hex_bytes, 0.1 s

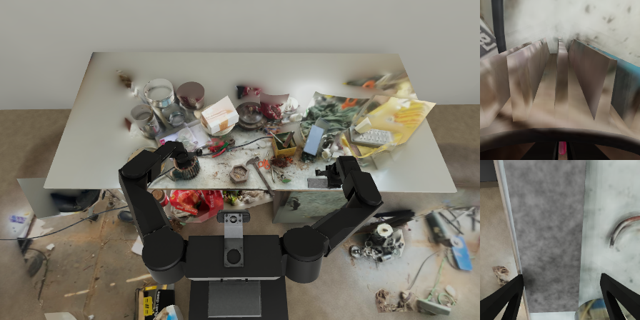R 468 1273 544, -9 100 2, 4 -1 100, 75. L -296 1253 622, 0 100 -1, 39 -1 -92, 6. Camera 1293, 0 88 47, 100 0 0

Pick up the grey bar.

8047F880A800800800409800800800800800800FFF
